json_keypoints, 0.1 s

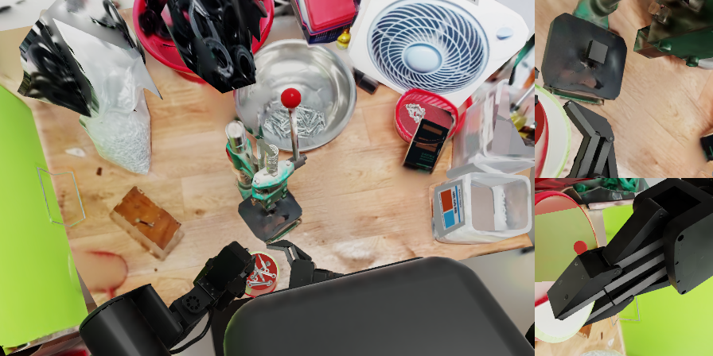R 169 60 140, 33 92 -22, 94 -34 0, 107. L 202 78 173, 37 -52 -77, -82 -58 0, 13. Camera 164 40 950, 25 -5 -97, -21 -98 0
{"right": {"points": [129.0, -50.0, 165.9, 109.7, 81.7, 139.7, 228.6, 38.3, 139.9]}, "left": {"points": [157.4, 141.2, 265.2, 188.4, 68.9, 173.1, 215.3, 87.7, 173.2]}}

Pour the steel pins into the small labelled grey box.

{"right": {"points": [132.7, -39.8, 163.5, 115.0, 91.4, 137.7, 230.4, 49.5, 137.7]}, "left": {"points": [157.5, 141.3, 265.1, 193.6, 72.6, 173.1, 210.0, 84.1, 173.1]}}
